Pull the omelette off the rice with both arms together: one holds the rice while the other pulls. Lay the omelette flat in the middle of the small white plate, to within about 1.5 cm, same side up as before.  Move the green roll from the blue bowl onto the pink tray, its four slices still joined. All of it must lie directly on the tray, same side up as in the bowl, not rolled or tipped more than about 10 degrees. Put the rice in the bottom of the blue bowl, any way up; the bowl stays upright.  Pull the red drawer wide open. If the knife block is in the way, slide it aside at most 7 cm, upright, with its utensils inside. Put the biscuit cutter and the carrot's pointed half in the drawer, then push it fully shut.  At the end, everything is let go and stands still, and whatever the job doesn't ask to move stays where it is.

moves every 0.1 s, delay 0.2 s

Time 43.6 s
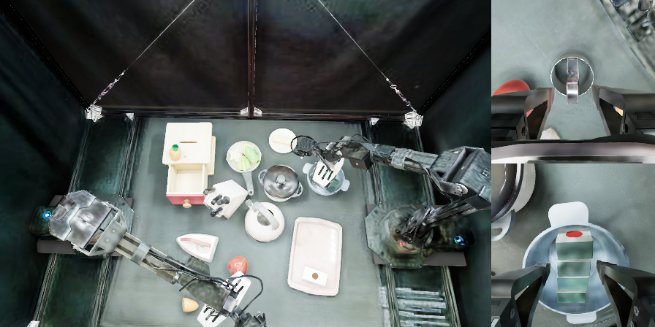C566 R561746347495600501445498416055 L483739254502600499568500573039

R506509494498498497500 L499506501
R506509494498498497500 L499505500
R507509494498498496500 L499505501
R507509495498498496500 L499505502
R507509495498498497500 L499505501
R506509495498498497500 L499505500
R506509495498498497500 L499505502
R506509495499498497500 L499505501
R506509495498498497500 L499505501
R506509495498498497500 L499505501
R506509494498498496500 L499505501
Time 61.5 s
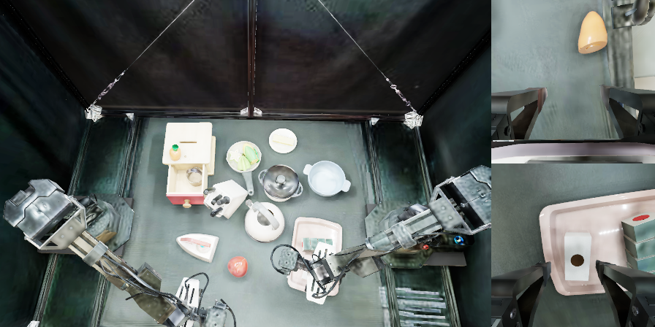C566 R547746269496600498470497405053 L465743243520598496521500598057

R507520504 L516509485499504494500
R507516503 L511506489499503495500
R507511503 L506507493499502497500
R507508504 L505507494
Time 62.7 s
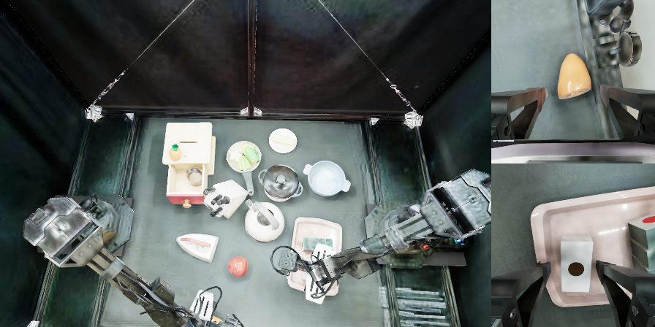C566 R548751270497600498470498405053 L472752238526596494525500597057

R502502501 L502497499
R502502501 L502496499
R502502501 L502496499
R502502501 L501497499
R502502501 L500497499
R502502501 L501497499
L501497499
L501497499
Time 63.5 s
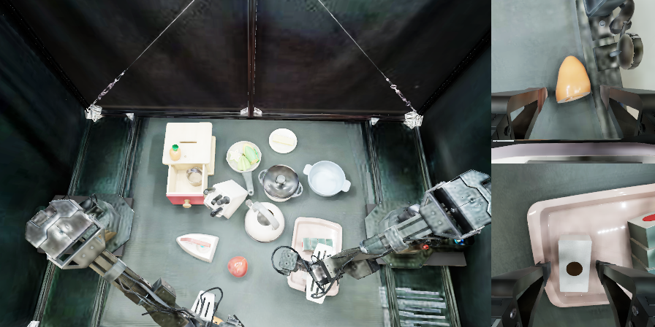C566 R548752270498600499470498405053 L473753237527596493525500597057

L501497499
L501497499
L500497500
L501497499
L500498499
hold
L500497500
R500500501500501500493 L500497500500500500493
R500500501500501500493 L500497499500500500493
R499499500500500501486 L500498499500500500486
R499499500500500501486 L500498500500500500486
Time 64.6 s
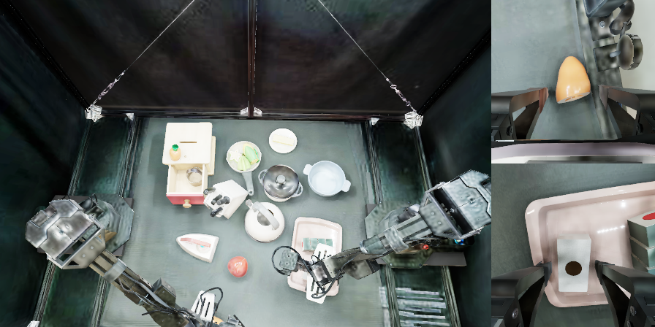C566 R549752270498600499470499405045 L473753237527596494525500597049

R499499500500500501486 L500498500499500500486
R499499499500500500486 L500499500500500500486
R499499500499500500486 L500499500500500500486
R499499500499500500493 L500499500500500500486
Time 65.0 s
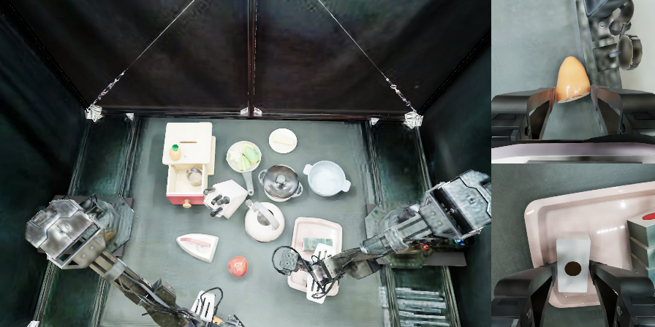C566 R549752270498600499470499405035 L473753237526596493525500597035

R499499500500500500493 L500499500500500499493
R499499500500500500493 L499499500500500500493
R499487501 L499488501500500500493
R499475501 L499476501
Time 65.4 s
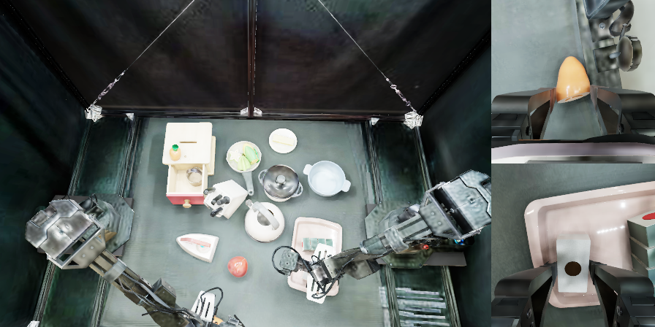C566 R549752270499600499470499405035 L473753237527596494525499597035

R500460513 L496464514500506500490
R498451525498501503490 L494459527501511500490
R499455533498501503490 L491467535501512501490
R500463536499502502490 L489478537502511502490
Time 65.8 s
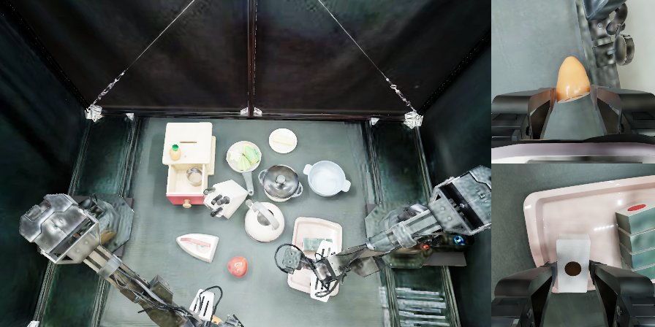C566 R551743274500600500471500404035 L472743241526596493531499595035

R502469535 L487485534502512503490
R501479524 L490490523501508502490
R502484527 L490490523501507502490
R504485532 L488490526502510502490
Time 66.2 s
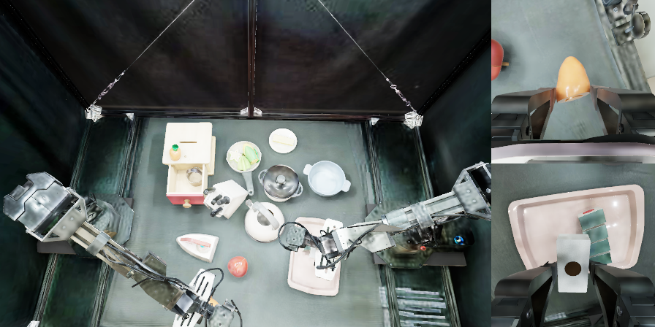C566 R552733286499600500469499405035 L470737252523597492544497590035

R505484540 L487488532502511502490
R504488530 L490492523501507502490
R504493529 L490492523501507502490
R505497533 L488491526502510503490
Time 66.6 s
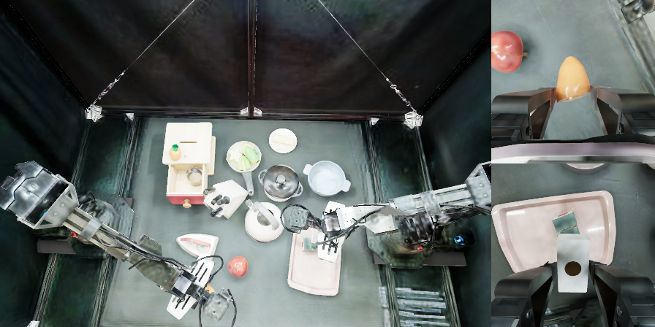C566 R554729297499600499470499405035 L468732262521597491555496583035

R506498542 L487488532502511503490
R505498531 L490493523501507502490
R505500530 L489494523501507502490
R505502533 L487493525502510503490
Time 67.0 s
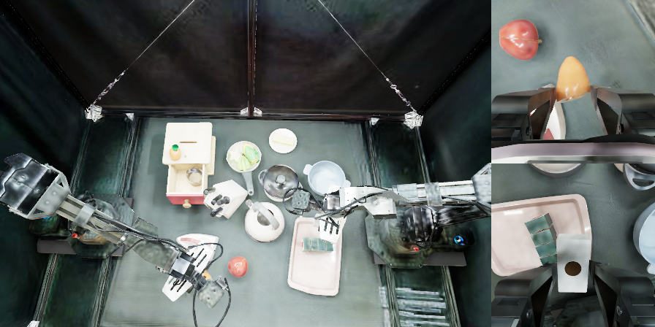C566 R556729308499600499469499405035 L466729270519598491563495577035

R506504541 L487490531502511503490
R504502530 L489495523501507503490
R504504529 L489495523501507503490
R504506533 L487494525502510503490
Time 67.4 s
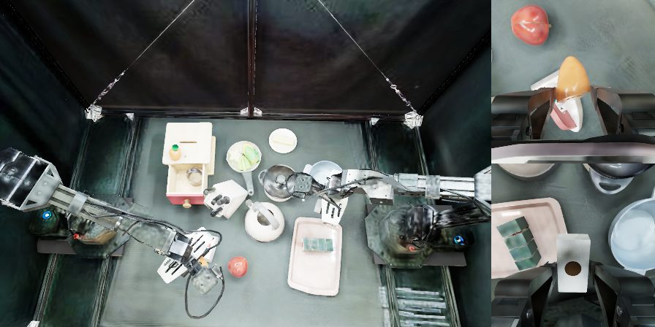C566 R558730319498600500469499405035 L464725279517598492572494569035

R506507541 L486491531502511503490
R504505531 L489495522501507503490
R502504531 L489496522501507503490
R501504535 L487496525501510504490
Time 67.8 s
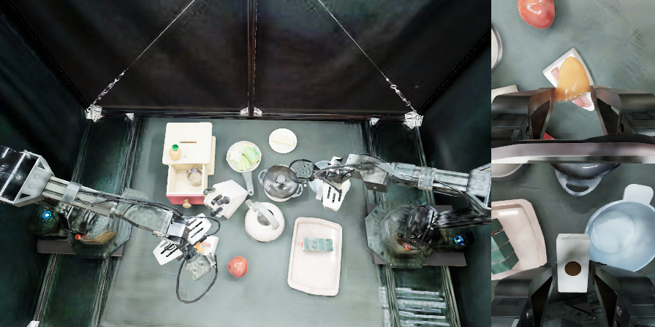C566 R562733330500600499470499405035 L461721289515599492580493560035

R503506543 L486494531501512504490
R502510538 L485495535501512504490
R501516530 L484496537502513504490
R499515521 L485498532501511504490
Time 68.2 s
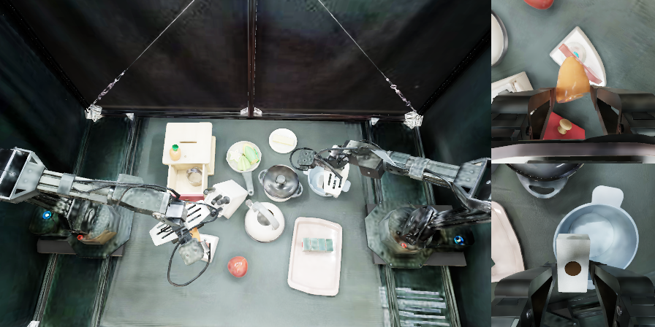C566 R564736341500600499470499405035 L459718299512599493588493547035

R498517513 L486501532501511504490
R498521508 L485504534502512504490
R499521504 L486504530501511504490
R500520503 L485508531501511504490
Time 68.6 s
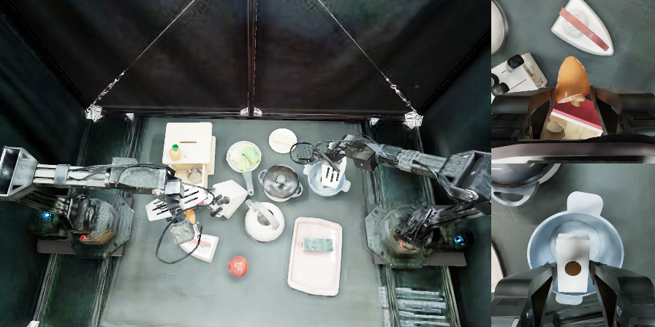C566 R563744345499600499470499405035 L455716314508600496595493531035

R501519503 L485511533501513504490
R501517503 L486511530501510504490
R501510503 L486513530501510504490
R501504502 L486516531501513505490
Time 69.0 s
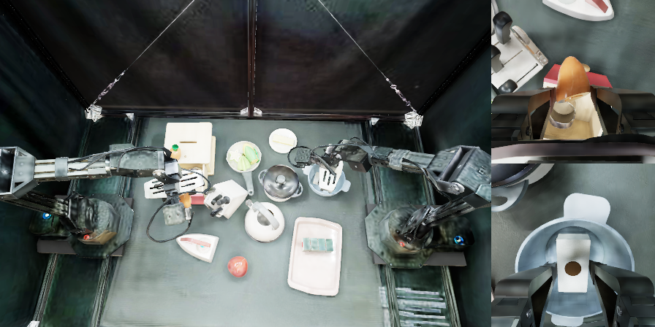C566 R563750345499600499470499405035 L452717325506600498598494519035

R501501502 L486518530501512505490
R501500502 L487525526500509505490
R501500502 L488531521500508504490
R501500502 L491526513499505504490
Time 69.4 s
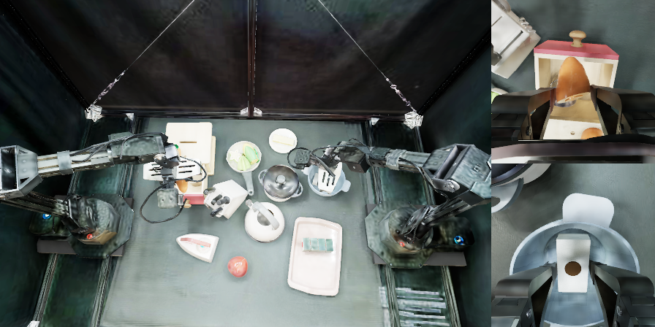C566 R563751346498600499470499405035 L449720336504600501600496504035

R502500502 L493526503498503503490
R501499502 L494527496498502503490
R501499502 L494527495498501503490
R501499502 L494523495498500503490
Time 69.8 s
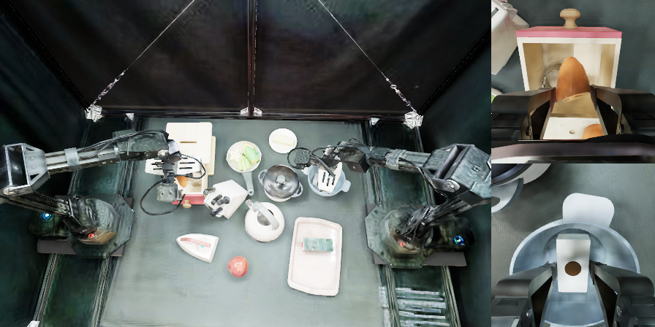C566 R563751346499600499470499405035 L449728341504600502600496500035

R501500502 L494520494498500503490
R501500502 L494519494498501503490
R501500502 L495517494498501503490
R501499502 L494517493497501503490
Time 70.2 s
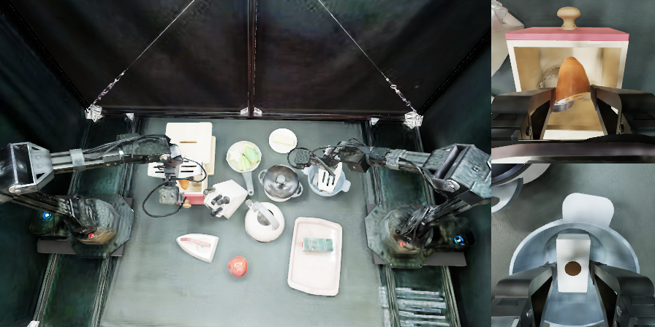C566 R563751346498600499470499405035 L449733341504600502600496500035

L494517493497500503490
L494517493498500503490
L495514493498500503490
L495511493498501503490
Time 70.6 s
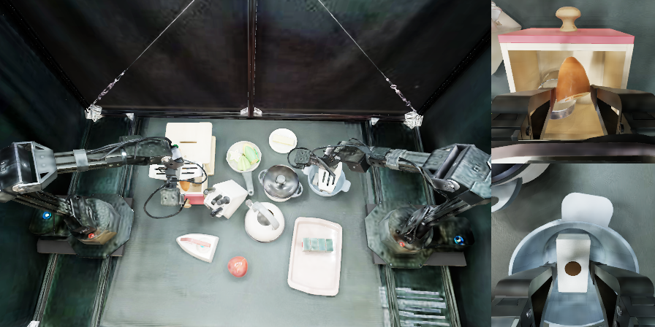C566 R563751346498600499470499405035 L449735341504600502600496500035

L494510493498501503490
L494509493497501503490
L494508493498501503490
L494508493498500503490
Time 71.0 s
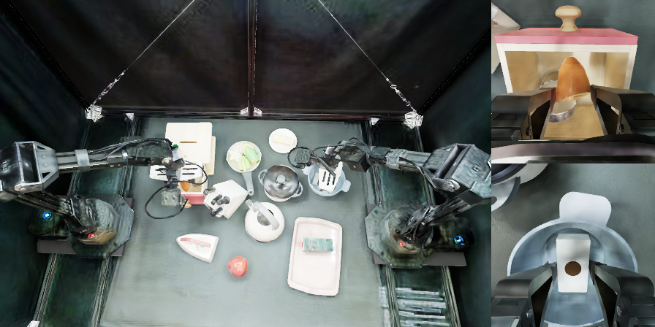C566 R563751346498600499470499405035 L449736341504600502600496500035

L494508493498500503490
L494508493497501503490
L495508493498501503490
L495508493498501503490
L495508494498501503490
L495508493498501503490
L494508493498501503490
L495507493498501503490
L494508494498501503490
L495508493497500503490
L495507494498501503490
L494508493498501503490
L495507494498501503490
L495514494498501503490
L495520493498501503490
L495525493498500503490
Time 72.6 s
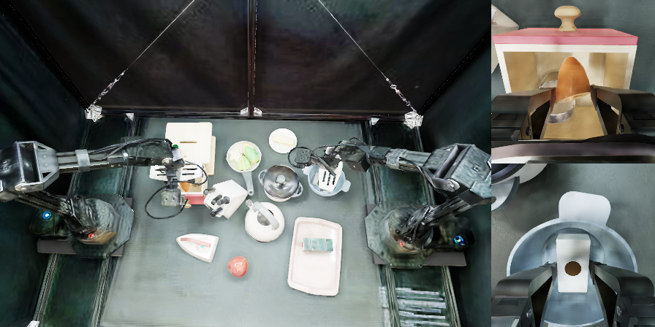C566 R563751346498600499470499405035 L449737341503600502600497500035

L495525492498500503490
R500500500500500501514 L495519492498501503514
R500500500500500501514 L494514492498501503508
R500500500500500500510 L494510492497501502500
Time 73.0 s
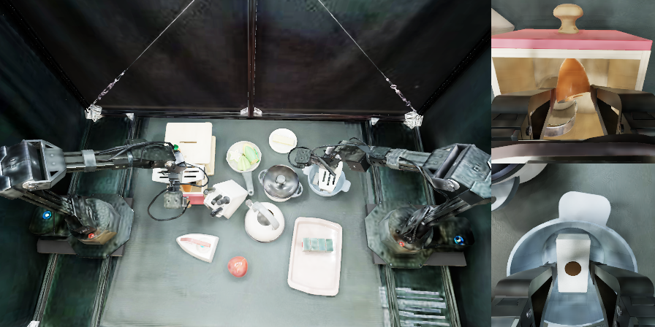C566 R563751346498600499470498405042 L449742341504600502600496500041

L492509492497501503500
L493509493497501503500
L493508493498500503500
L493508494498500503500
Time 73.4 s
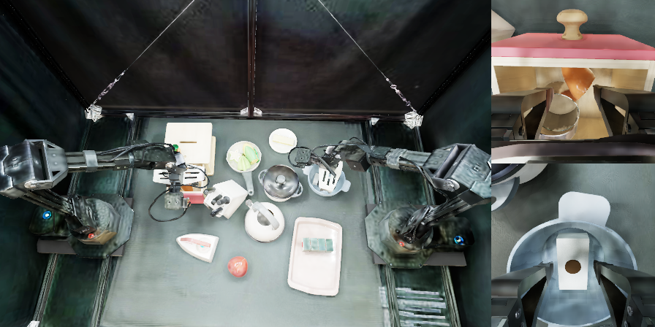C566 R563751346498600499470498405047 L449742340504600502600496500042

R500490499 L493497494498501504500
R500479499 L493486494498500504500
R498465500 L496470496
R498457500 L499461497
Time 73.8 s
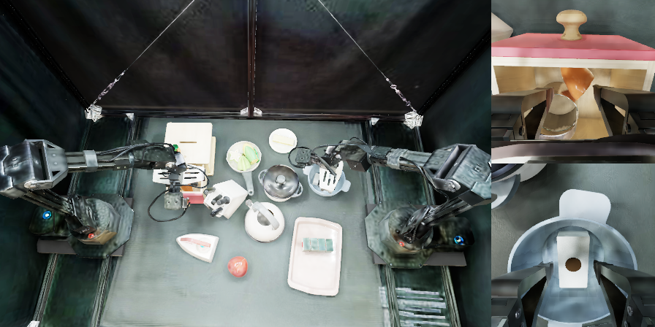C566 R564747346499600498470498405047 L448739340502600501600498500042

R497455487 L496461487500501499500
R496456473 L492463476501501499500
R495462467 L490476465503501498500
R495468469 L488488458503501498500
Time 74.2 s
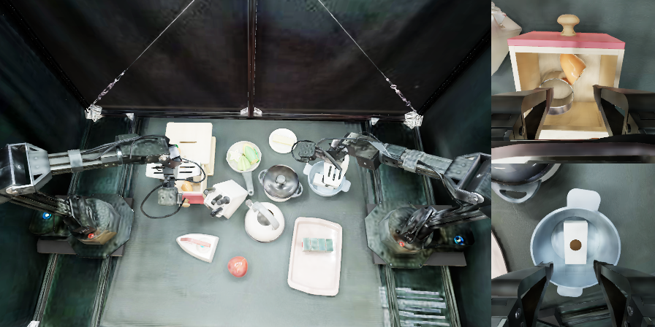C566 R564734342499600499469498405047 L447727337503600502600497501042

R496472473 L485498457503501499500
R496478479 L486514467503502500500
R496484485 L489525478502502500500
R496489490 L491529486502501501500
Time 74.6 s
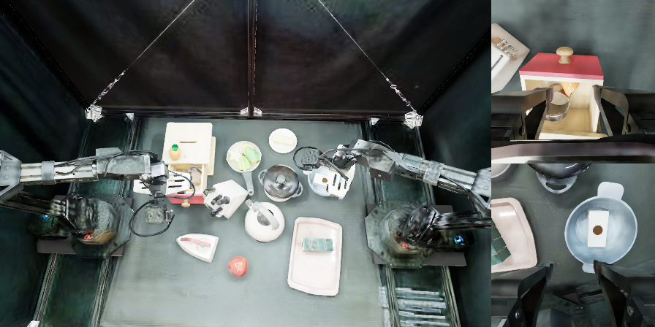C566 R564725332499600499470498405047 L444723325508599508600492500042

R496491493 L492527488
R496492494 L493523489501501501500
R496494496 L493521492501501502493
R496496498 L493519494500501502493
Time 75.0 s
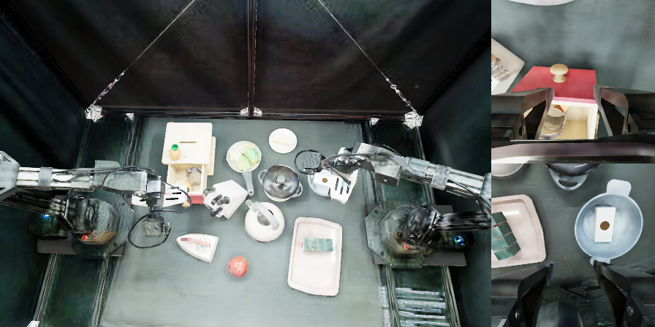C566 R564722329499600499470498405047 L443729321511599510599489500042

R496497499 L493518496500501503486
R496498499 L493518496500500503486
R496498500 L493517495500500503486
R496498500 L493517495500501503486
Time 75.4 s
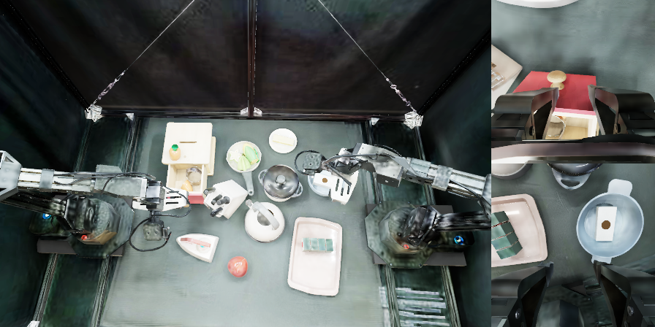C566 R564722328499600499470498405047 L443733321513599512599487500023

R496498500 L493515496500501504487
R496498499 L493512496500501504492
R496498500 L494510496499500504500
R497499499 L493509497499500504500
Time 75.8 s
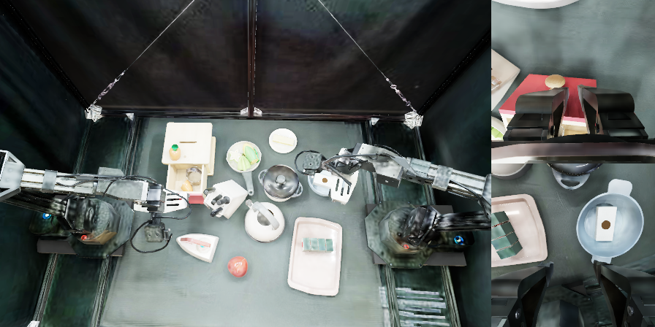C566 R563722328499600499470498405047 L443735321513598513599487500006

R497499500 L493509496499500504500
R498499499 L493508496499500503500
R498499499 L493508496499501503500
R497499500 L493508496499501503500
R498499500 L494508496499501503500
R498499499 L494508497499501503500
R498499500 L493508497499501504500
R498499500 L493508497499500504500
R498499500 L493508496499501504500
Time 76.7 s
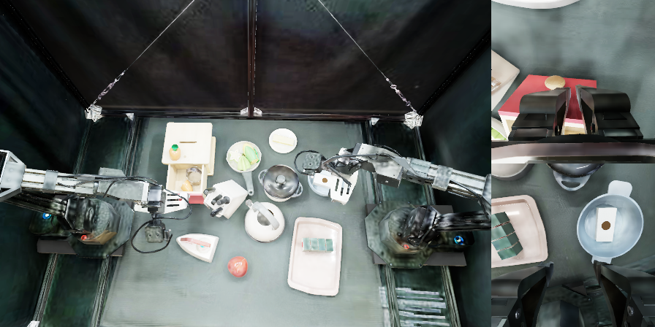C566 R563721328498600499470498405047 L443735321513598512599487500005

R498499499 L493508496499501504500
R498499500 L494508497499501503500
R498499499 L494507497499501503500
R498499500 L494508497499501503500
R498499500 L493508496499500503500
R498499500 L493508496499500504500
R498499500 L491518501499501504500
R498499500 L490528505499501503500
L490529519499501503500
L490524531499501504500
L491516536507499504500
L490512535513498504500
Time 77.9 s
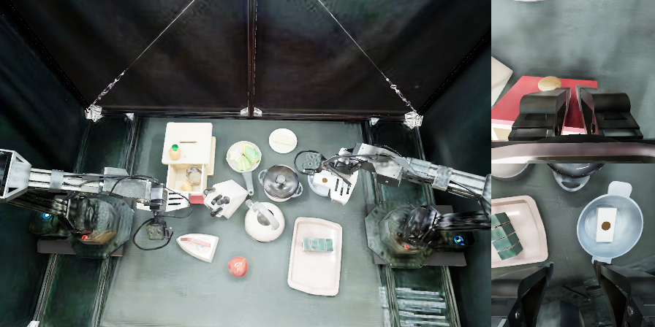C566 R563721328498600499470498405047 L443741327513598513599487497005

L492509532518499504500
L492509531520500504500
L493509519514501504500
L494508516512502504500
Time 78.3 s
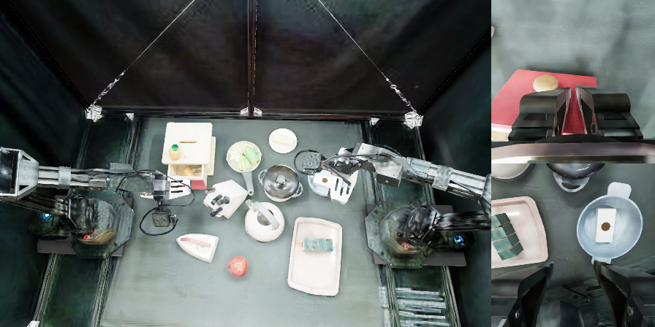C566 R563721328498600499470499405047 L442742341512593535599487501005

L493507516512501504500
L493508514510501504500
L492508512507501504500
L492508511505501504500
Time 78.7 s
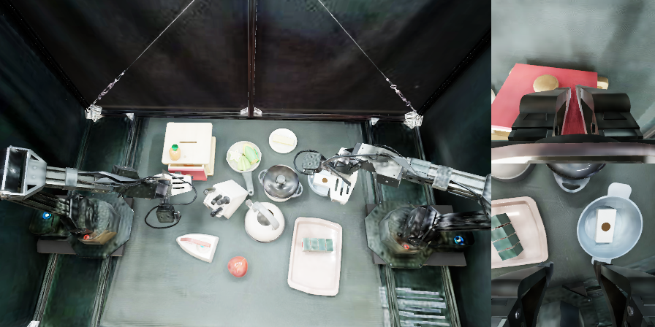C566 R563721328498600499470499405047 L443742348512587547599487499005

L492509509504501504500
L491508507502500504500
L491508506501499504500
L490508506501499504500
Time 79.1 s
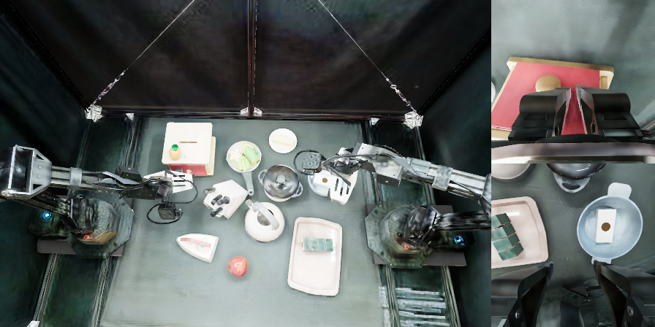C566 R563721328498600499470499405047 L443742351512585552599487497005

L491508507502499504500
L492508508502499503500
L492507506502499503500
L491507504501499504500
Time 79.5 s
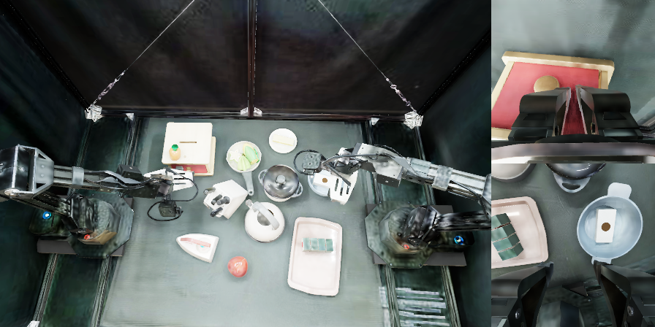C566 R563721328498600499470499405047 L443742353512583554599487498005

L491507502500499504500
L491507501500499504500
L491507501500499503500
L491507501500499503500
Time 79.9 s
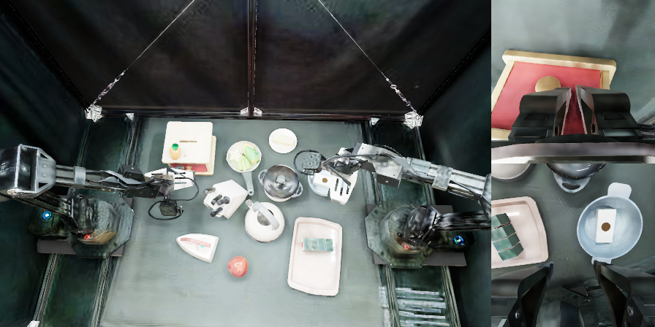C566 R563721328498600499470499405047 L443742354512583554599487497005

L491507501499499504500
L491507501499499504500
L491507501499499503500
L492506500500500503500
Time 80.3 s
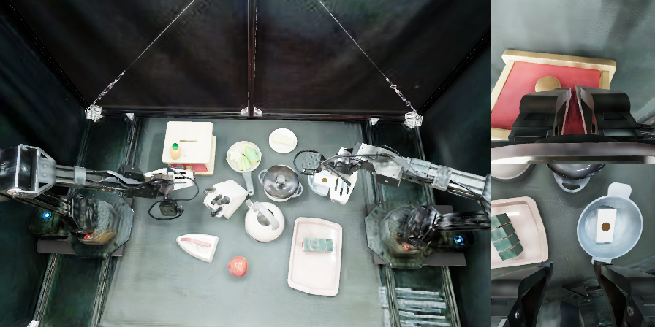C566 R563721328498600499470498405047 L443742354512583554599487498005

L491507501500499503500
L491507501500500504500
L491507500499499504500
L491507500499499504500
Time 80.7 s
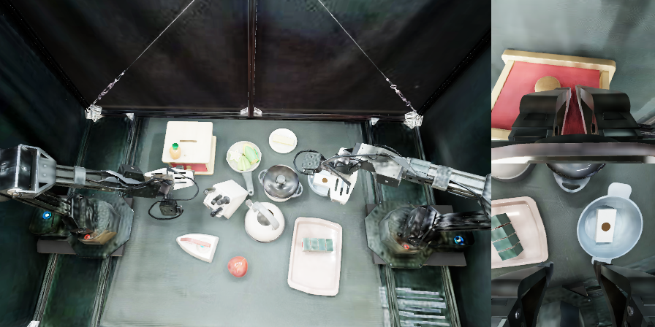C566 R563721328498600499470498405047 L443742354512583555599487498005

L491503490500499504500
L491498478500500503500
L494481468500501503539
L495469462499501503539
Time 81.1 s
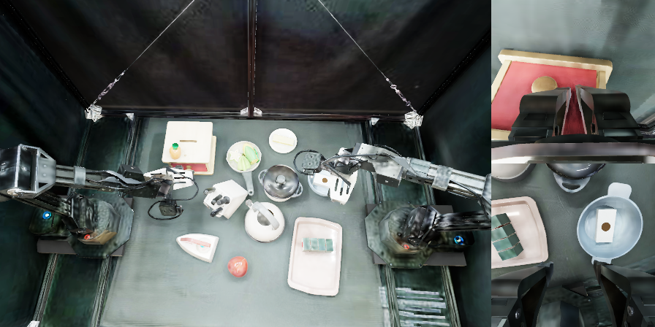C566 R563721328498600499470498405047 L442740350511583555599488499011

L498459466499500502525
L501454470499500502507
L501460478
L500470483
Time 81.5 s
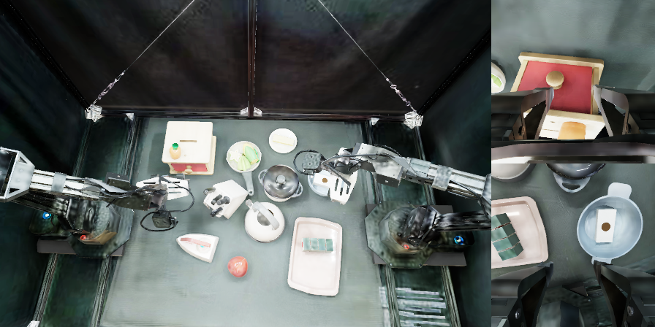C566 R563721328498600499470498405047 L442727340510583554599488499043

L499485489
L499495494
L499501497
L500502498
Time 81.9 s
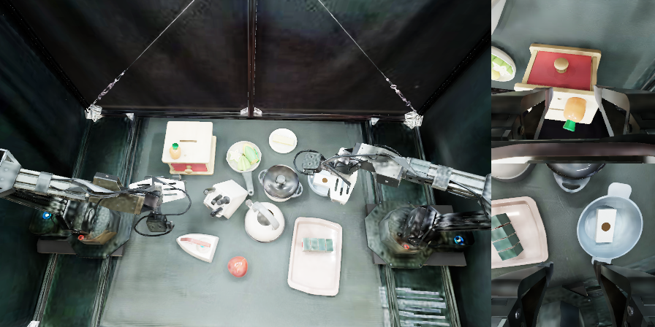C566 R563721328498600499470498405047 L442719336510584554599489500044

L500503498
L499502498
L499502498
L500503498
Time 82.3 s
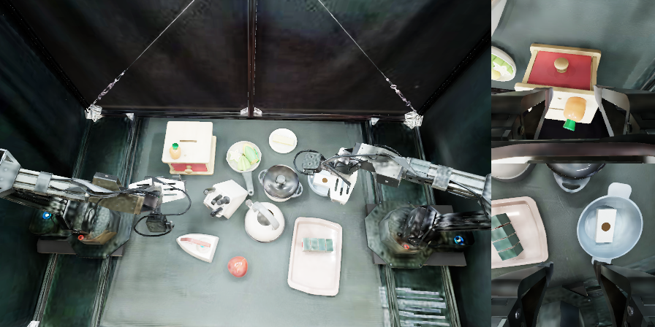C566 R563721328498600499470498405047 L442719336510584554599489500044

L500503498
L500503498
L500503498
L499503498
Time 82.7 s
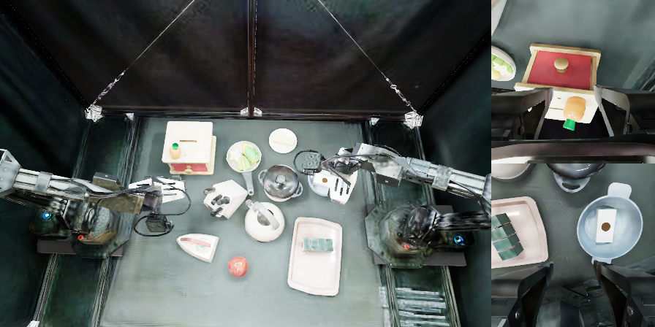C566 R563721328498600499470498405047 L442719336510584554599489500044

L499503498
L500503498
L500503498
L499503498
